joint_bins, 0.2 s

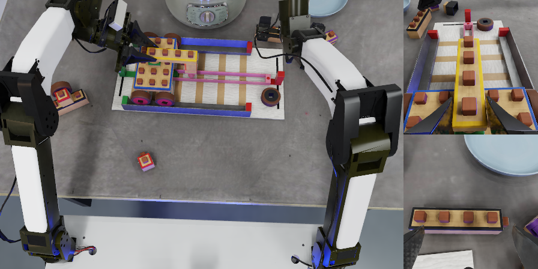R joints 10 123 95 -16 14 15, 578 -234 80, 70 -10 -71, -13 -99 0, 87. L joints -5 136 121 -68 59 84, 470 116 116, -3 -87 -50, -100 4 0, 31. Camera -2 -28 795, 35 2 -94, 3 -100 -1

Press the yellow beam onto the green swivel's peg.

128 128 128 128 128 128 255 129 128 129 125 128 130 0
